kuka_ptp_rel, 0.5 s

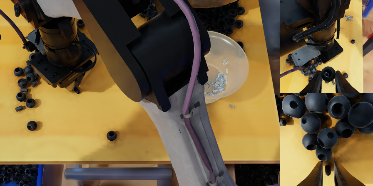R joints 39 122 84 -53 0 -5, 298 53 17, -2 -2 -100, 70 -71 0, 13. L joints 20 91 71 -82 51 105, 268 153 197, 15 -77 -62, -98 -19 1, 16. Camera -150 -74 755, 50 0 -87, 0 -100 0

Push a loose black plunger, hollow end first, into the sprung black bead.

R: PTP_REL {A1 0.01, A2 0.53, A3 -0.62, A4 1.17, A5 0.00, A6 0.01}
R: GRIP(14.2)
L: GRIP(0.0)
